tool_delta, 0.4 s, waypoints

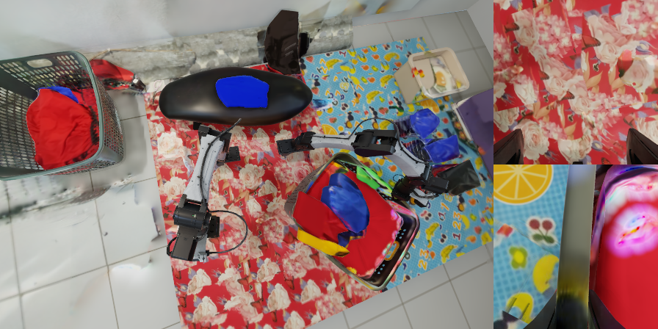R 874 829 -6, 31 82 -48, -67 -17 -72, 17. L -52 710 -120, 15 93 -32, -99 14 -5, 69. Camera 1160, 13 98 17, 99 -13 0

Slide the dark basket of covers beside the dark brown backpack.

R507500490501504499483 L500499500501499500501
